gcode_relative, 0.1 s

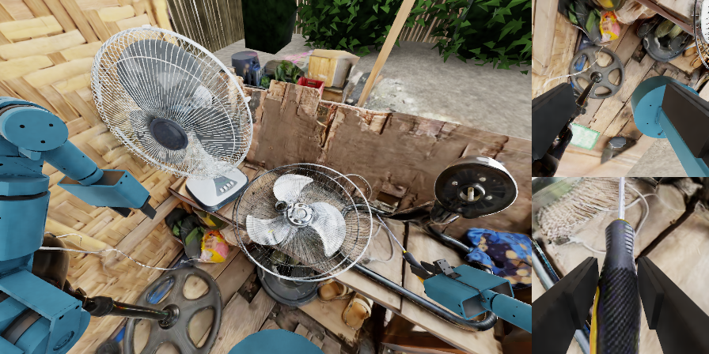R 474 -406 88, 58 27 -77, 41 -91 -1, 31. L 468 415 310, 2 -1 -100, 2 -100 2, 72. Camera 270 4 727, 64 14 -76, 13 -99 -7

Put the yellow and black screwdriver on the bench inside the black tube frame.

T1 G91 G1 X0.9 Y-9.0 Z-18.5 A-1.0 B1.3 C-0.2 S19.9
